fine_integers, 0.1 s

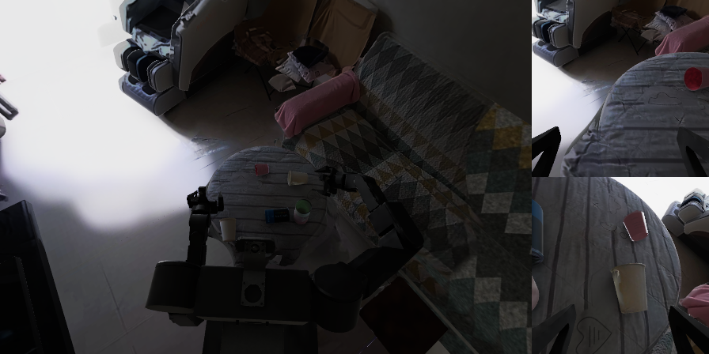R 523 -225 163, 34 77 -55, 91 -11 40, 79. L 437 238 168, 92 1 -39, 0 -100 -2, 99. Camera -105 -36 1234, 51 3 -86, 4 -100 0
52303,-22512,16269,-17029,-18607,-12904,7882,43730,23838,16785,-25980,139,-17264,9908

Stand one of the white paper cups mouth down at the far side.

54266,-22799,14897,-17327,-19117,-12389,7813,43724,23838,16772,-25987,139,-17253,9907
